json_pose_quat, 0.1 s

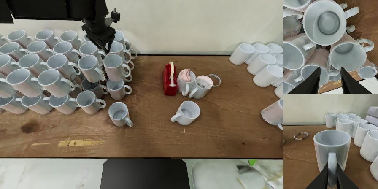R 363 -572 104, 98 -6 -21, -6 -100 -1, 13. L 636 179 242, 4 5 -100, -57 -82 -6, 36. Base. Camera 217 26 593, 50 0 -87, 0 -100 0
{"right": {"position": [0.363, -0.572, 0.104], "rotation": [0.015, 0.778, -0.027, 0.627], "gripper": 0.013}, "left": {"position": [0.636, 0.179, 0.242], "rotation": [0.029, -0.953, 0.300, -0.014], "gripper": 0.036}, "base": [0.000, 0.000, 0.000]}

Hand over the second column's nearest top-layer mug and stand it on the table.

{"right": {"position": [0.363, -0.577, 0.104], "rotation": [0.020, 0.778, -0.027, 0.627], "gripper": 0.000}}
